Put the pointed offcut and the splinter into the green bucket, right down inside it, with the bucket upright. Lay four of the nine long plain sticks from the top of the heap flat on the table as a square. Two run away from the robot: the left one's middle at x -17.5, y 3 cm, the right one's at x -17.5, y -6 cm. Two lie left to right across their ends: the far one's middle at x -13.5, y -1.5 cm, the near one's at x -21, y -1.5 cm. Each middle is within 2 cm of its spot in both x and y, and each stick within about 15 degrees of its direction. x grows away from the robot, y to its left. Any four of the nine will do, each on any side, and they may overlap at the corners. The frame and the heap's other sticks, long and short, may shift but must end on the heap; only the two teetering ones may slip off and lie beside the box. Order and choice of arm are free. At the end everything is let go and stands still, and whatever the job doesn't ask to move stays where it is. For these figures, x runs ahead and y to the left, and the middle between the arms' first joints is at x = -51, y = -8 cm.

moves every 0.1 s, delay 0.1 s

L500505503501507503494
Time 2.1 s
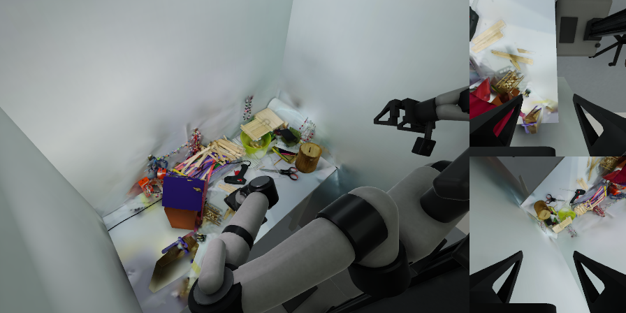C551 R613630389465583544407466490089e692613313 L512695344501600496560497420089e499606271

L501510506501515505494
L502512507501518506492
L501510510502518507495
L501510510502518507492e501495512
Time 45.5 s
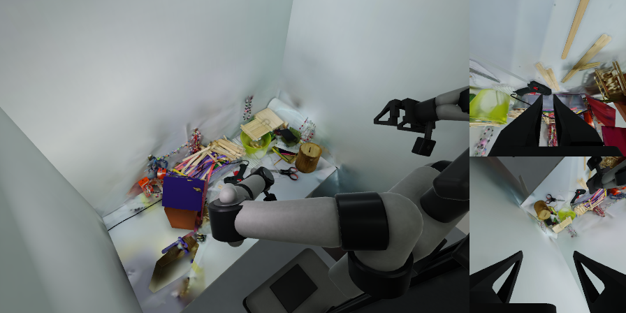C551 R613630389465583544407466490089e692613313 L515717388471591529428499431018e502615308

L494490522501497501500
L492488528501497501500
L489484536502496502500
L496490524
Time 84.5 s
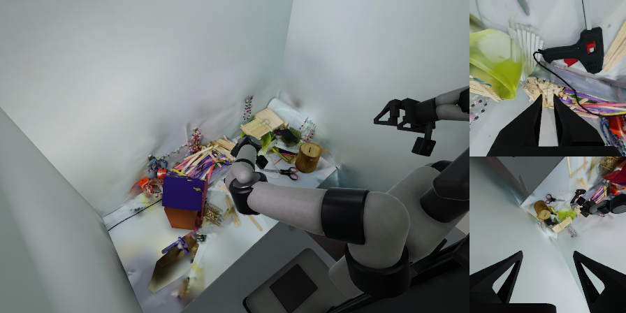C551 R613630389465583544407466490089e692613313 L507714426475588540444520420019e512626328

L500506498
L498505498
L499505499
L500507499
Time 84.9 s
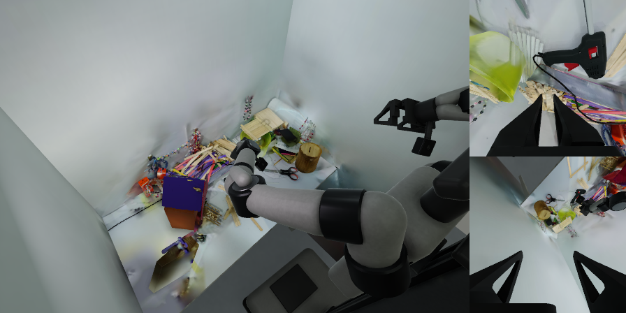C551 R613630389465583544407466490089e692613313 L507716426477588542444523420019e512628327

L500506499
L502504500
L503503501
L501503500500500500488
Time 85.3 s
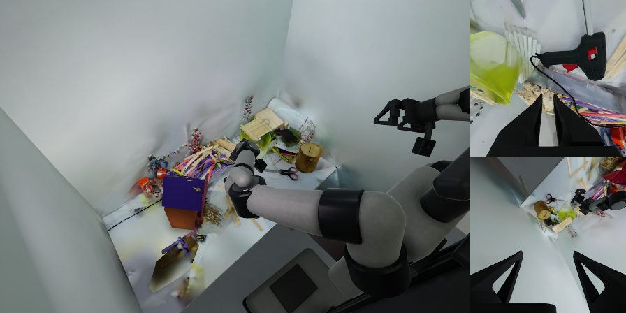C551 R613630389465583544407466490089e692613313 L506718426476588542444523420019e512629327

L501503499500500500488
L501502499
L502502499
L501502499
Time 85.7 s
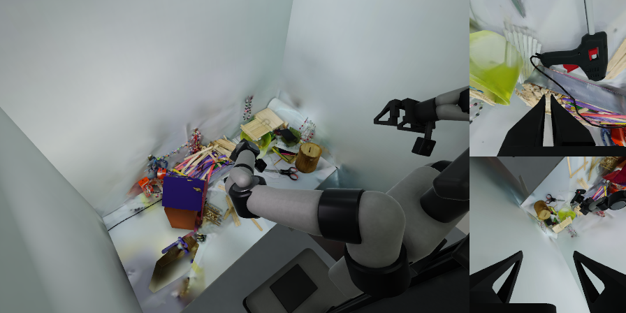C551 R613630389465583544407466490089e692613313 L506718426476587542445524420008e512629327

L501502499
L502502499
L502501499
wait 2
L502496497
L505492495
L505484494
L498478492
L494483495
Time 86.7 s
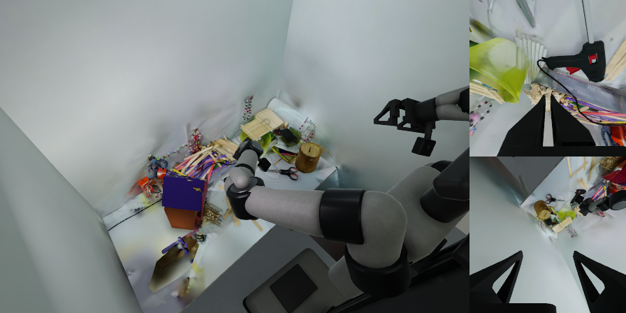C551 R613630389465583544407466490089e692613313 L510714425478587543444525421008e511627326

L494494497
L497500497
L498502496
L498502496
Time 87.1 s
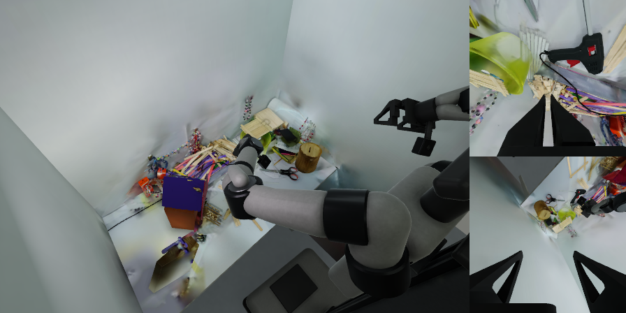C551 R613630389465583544407466490089e692613313 L509710425477587544444525421008e509624325

L497502496
L497500498
hold
hold
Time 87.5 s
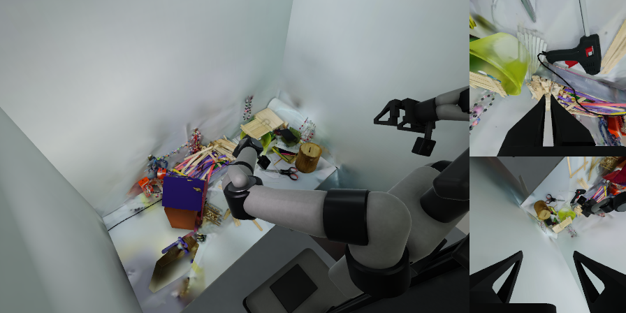C551 R613630389465583544407466490089e692613313 L509711425477587543444525421008e509624324

hold
L508497488498493500500
L516494476496485500500
L523496472496483499500
L520499474497483500500
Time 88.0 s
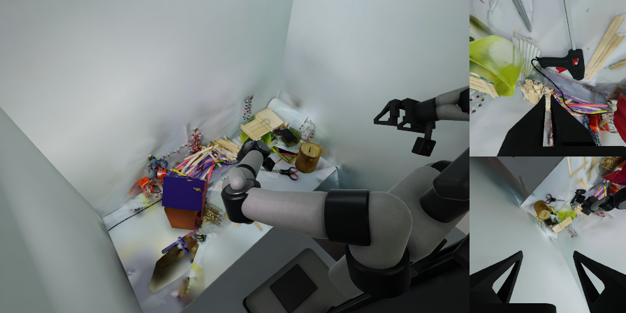C551 R613630389465583544407466490089e692613313 L513710417471589535457521412008e508624322

L518504472497482500500
L520506472497482500500
L522507473497483499500
L525510473496483499500
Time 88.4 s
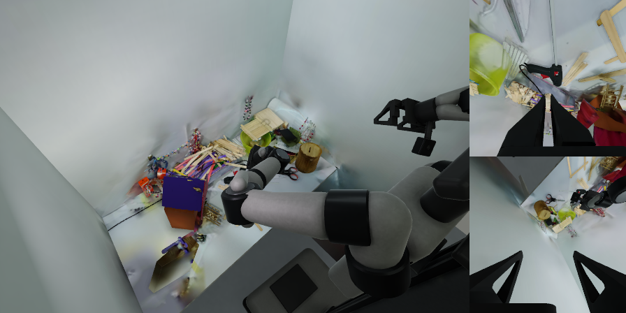C551 R613630389465583544407466490089e692613313 L518711406462590522482516403008e508625321

L527511475496483499500
L527512477497484499500
L526514477497484498500
L525516476497483498500
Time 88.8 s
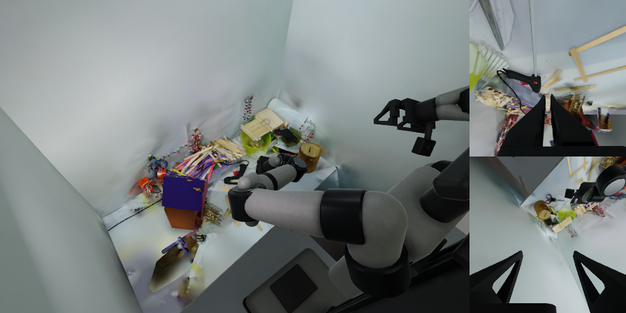C551 R613630389465583544407466490089e692613313 L526716394458591506508510401008e512630325

L525517477497483499500
L524518477496483499500
L524518477496483499500
L524517478497483499500
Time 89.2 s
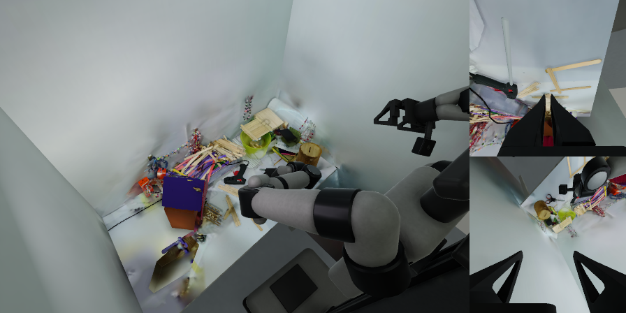C551 R613630389465583544407466490089e692613313 L534723383460591490534505406008e517636329

L517510487498491499500
L515508490499492499500
L512509488499490500500
L515511486498490500500e517487520
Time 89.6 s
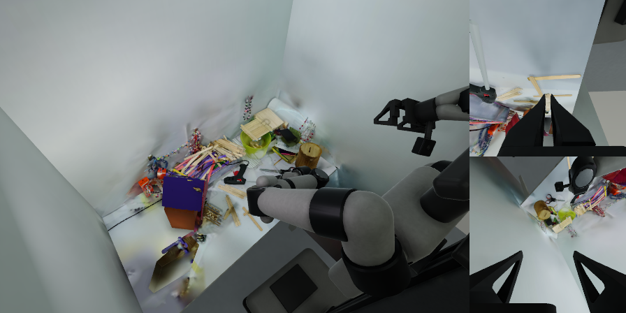C551 R613630389465583544407466490089e692613313 L540728377463591480550502413008e522640332

L512507491499493500500e516483521
L509502498502495502500e514487517
L508501502502497502500e511495510
L507503504
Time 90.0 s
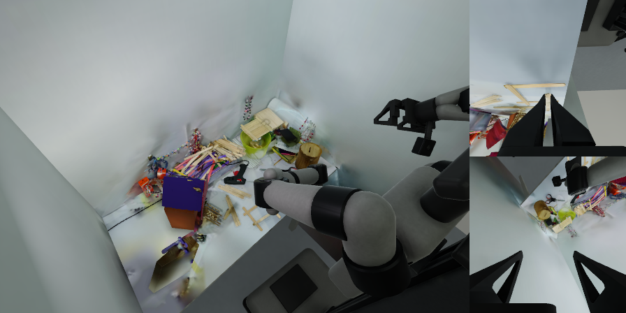C551 R613630389465583544407466490089e692613313 L543733370465590473557498418008e526638336

L504504504502499500500
L504504502
L504503502501498500500
L503503503
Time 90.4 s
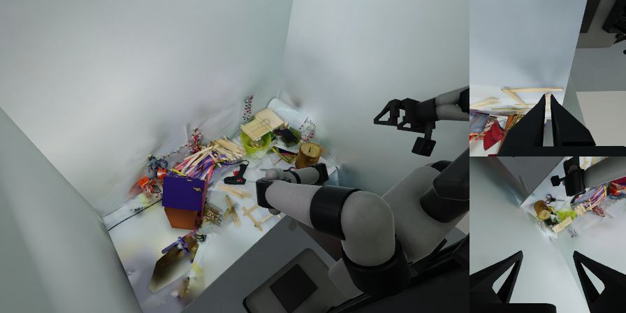C551 R613630389465583544407466490089e692613313 L544735369465590473558498419008e528639337

L503503504
L504503505
L503502506
L502500507502501500511
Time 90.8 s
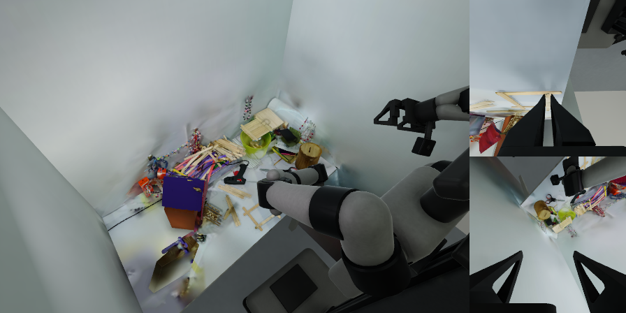C551 R613630389465583544407466490089e692613313 L544736369465589471560498420008e529640337

L502499506502501500511
L502500506502501500508
L502500506
L502500506
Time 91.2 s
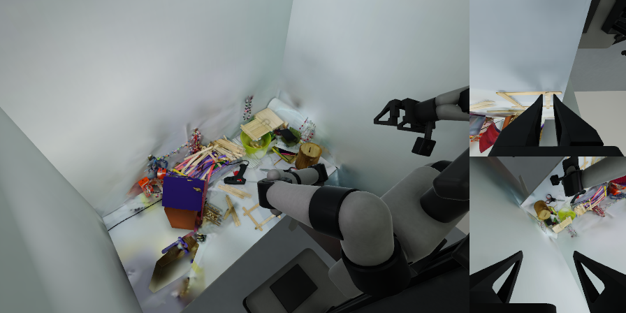C551 R613630389465583544407466490089e692613313 L544736369465589472560498420018e529640337

L502500505
L501500504
L501500503
L501500502
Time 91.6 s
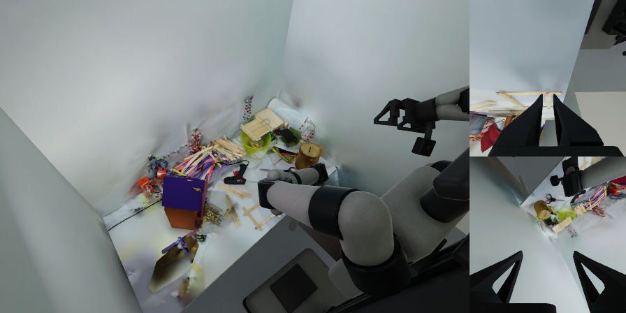C551 R613630389465583544407466490089e692613313 L545736370465590473559499419018e529641337

hold
hold
hold
L498480501503503494500
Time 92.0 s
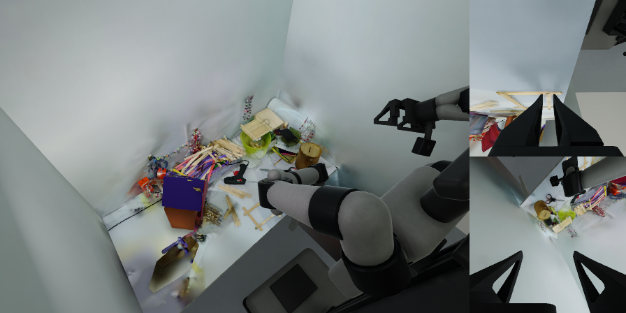C551 R613630389465583544407466490089e692613313 L545736370465590473559499419018e528639337

L496461503507507488500
L479451502508507488500
L465455499507505490500
L463456495506504489500
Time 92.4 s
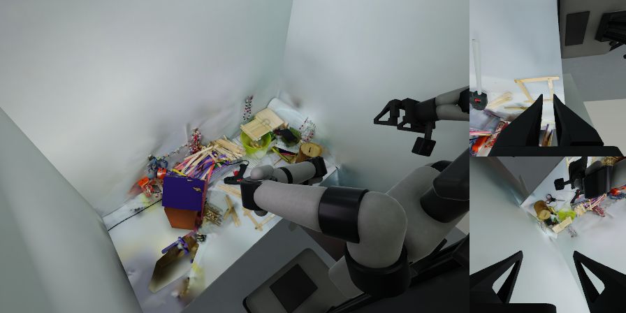C551 R613630389465583544407466490089e692613313 L545722373479597487549499413018e516628330

L468455495506505487500
L477472495503502494500e485462473
L486490495e497483492
L499499496
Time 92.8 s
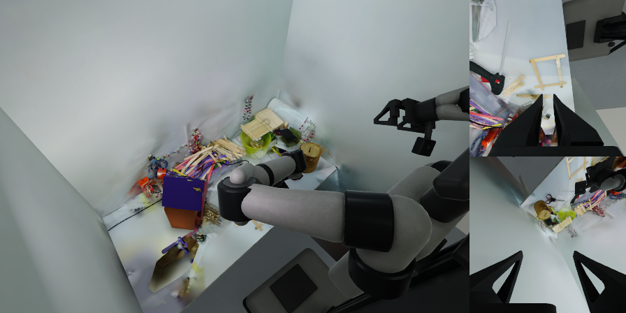C551 R613630389465583544407466490089e692613313 L535708373491600497544501410018e506611317

L501501496
L499501495
L500501494
L500501496
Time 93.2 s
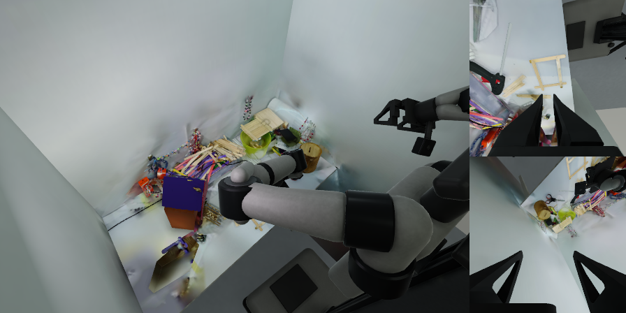C551 R613630389465583544407466490089e692613313 L536709373492600496544500410018e506611317

L498500498
hold
hold
hold
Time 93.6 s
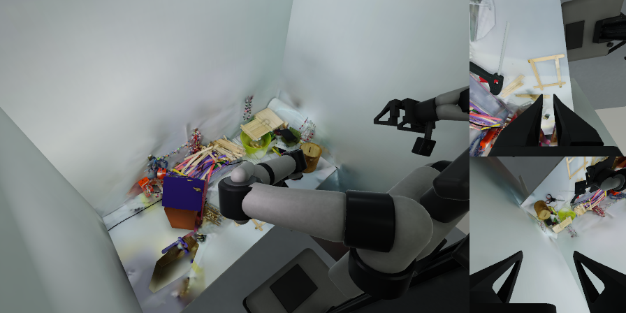C551 R613630389465583544407466490089e692613313 L536709373492600495544500410018e506610317

hold
hold
hold
hold
